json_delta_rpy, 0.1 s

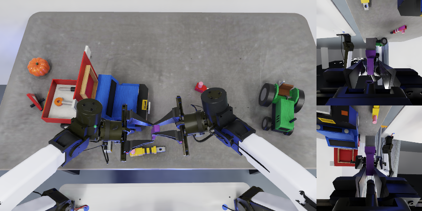R 203 -4 232, -6 96 -28, -100 -8 -5, 20. L 201 13 206, 3 -95 -30, 100 2 2, 47. Camera 9 -5 835, 41 -1 -91, -1 -100 1

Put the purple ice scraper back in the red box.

{"right": {"grip": 0.00}, "left": {"position": {"x": 0.2, "y": -0.2, "z": -0.4}}}
